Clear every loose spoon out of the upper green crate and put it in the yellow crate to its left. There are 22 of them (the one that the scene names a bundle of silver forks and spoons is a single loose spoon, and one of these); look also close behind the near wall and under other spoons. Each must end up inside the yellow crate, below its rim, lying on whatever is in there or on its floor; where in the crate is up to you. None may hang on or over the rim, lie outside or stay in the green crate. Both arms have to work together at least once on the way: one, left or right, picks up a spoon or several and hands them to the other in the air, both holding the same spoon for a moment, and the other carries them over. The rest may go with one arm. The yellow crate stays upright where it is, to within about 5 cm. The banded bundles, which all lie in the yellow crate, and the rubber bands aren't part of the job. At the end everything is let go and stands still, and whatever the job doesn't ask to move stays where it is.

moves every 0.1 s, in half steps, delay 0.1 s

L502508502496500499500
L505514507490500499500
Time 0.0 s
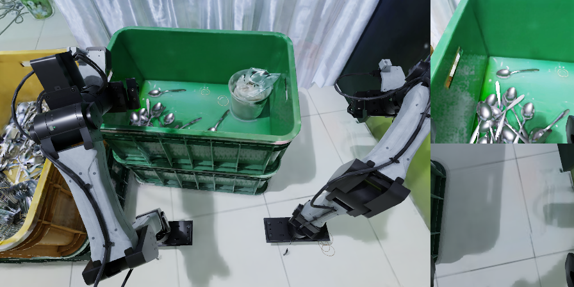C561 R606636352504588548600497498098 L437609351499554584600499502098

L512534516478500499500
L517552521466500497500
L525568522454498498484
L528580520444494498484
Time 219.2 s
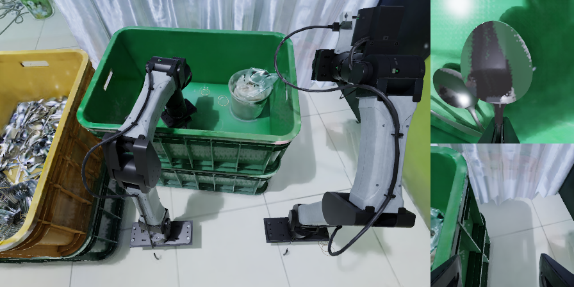C561 R568606366507561579600499493059 L472664354508600495579496561004

L524402505536496489496
L514420500530496490496
L506446497519498493496
L503460494513498496496
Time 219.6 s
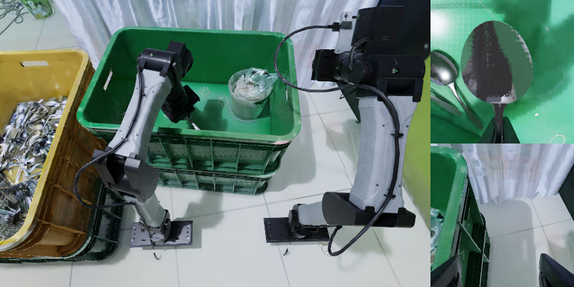C561 R568606366507561579600499493059 L476651356513598514578481560004

L504470499510500497496
L504476499508500497496
L503480496506500497496
L503480496506500497496
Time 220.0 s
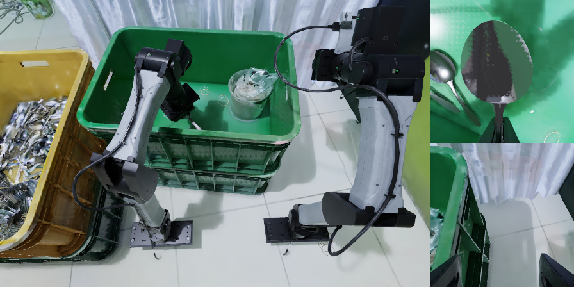C561 R568606366507561579600499493059 L476649356514598516577479560004

L503482496506500497496
L503482496506500497496
L503482496506500497496
L502486498
L502492498
hold
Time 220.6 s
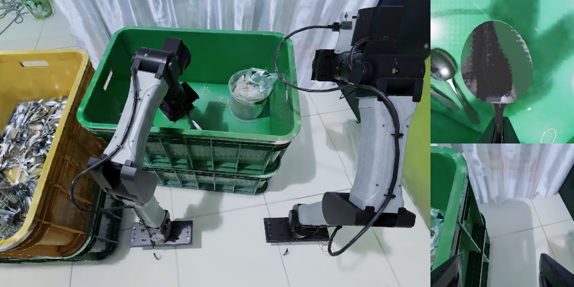C561 R568606366507561579600499493059 L476646355515597519577476559004

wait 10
L493494505502496500496
L489486509504492499496
L472466514513480496496
L457446518519472494496
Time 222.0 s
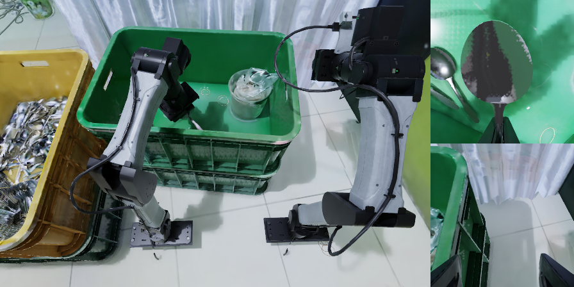C561 R568606366507561579600499493059 L476646355515597520576476560004

L425424520527458492496
L401408519534450490496
L380402510538446491496
L372404505537444493496
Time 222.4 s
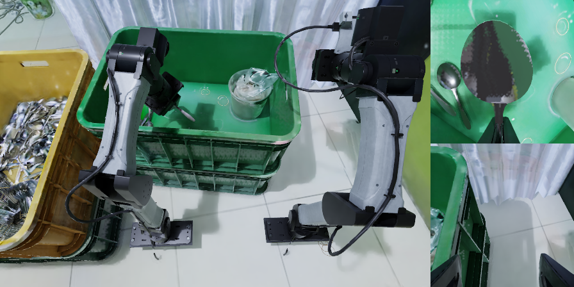C561 R568606366507561579600499493059 L465635358514593535561464571004

L369410500537446493496
L367414502537446493496
L362420504537448493496
L362420508539450493496
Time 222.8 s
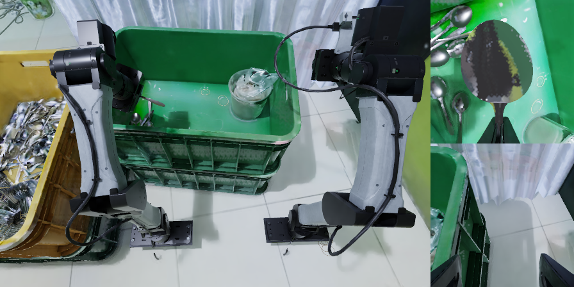C561 R568606366507561579600499493059 L440621356501584554532449580004

L358424509539454495496
L353426514539456495496
L348438522539458497496
L341450527535460497496
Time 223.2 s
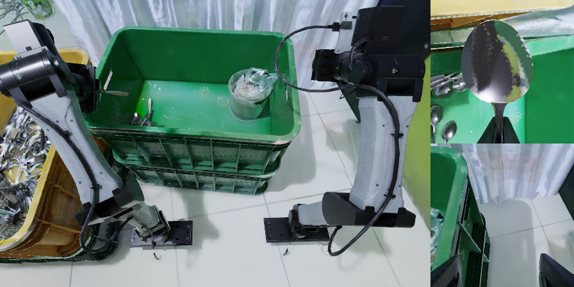C561 R568606366507561579600499493059 L420613353488577562508438578004

L337460526535460497496
L327456527538460499496
L325476525534464501496
L321488526532466502496
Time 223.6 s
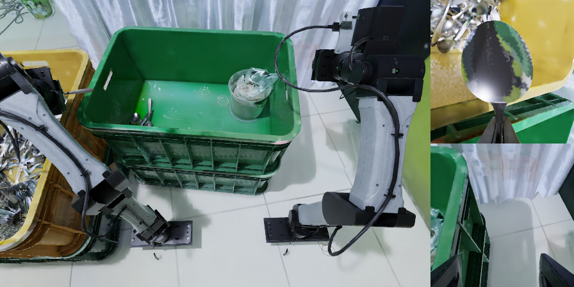C561 R568606366507561579600499493059 L397613350480575562482434573004

L341528529520472501496
L359558529510476499496
L395588530501482496496
L407622520486484496496
